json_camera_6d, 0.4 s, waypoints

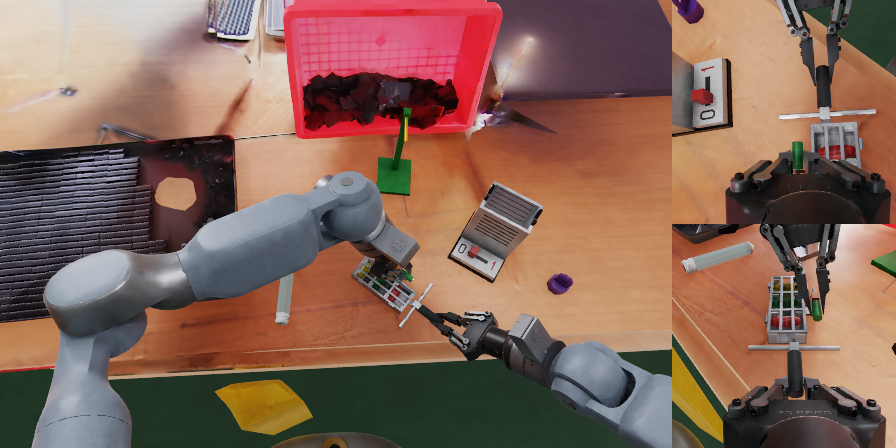R 197 188 896, -56 -11 82, 63 -70 33, 17. L 140 102 914, 40 43 81, -62 78 -11, 14. Camera 901, 1 -43 -90
{"right": {"position": [0.197, 0.188, 0.896], "rotation": [-0.542, -0.705, -0.458, 0.630, -0.701, 0.334], "gripper": 0.017}, "left": {"position": [0.140, 0.102, 0.914], "rotation": [0.679, 0.456, -0.575, -0.616, 0.780, -0.108], "gripper": 0.014}}

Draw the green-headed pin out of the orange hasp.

{"right": {"position": [0.197, 0.188, 0.896], "rotation": [-0.542, -0.705, -0.457, 0.630, -0.701, 0.334], "gripper": 0.000}, "left": {"position": [0.145, 0.106, 0.912], "rotation": [0.680, 0.456, -0.575, -0.615, 0.781, -0.108], "gripper": 0.000}}
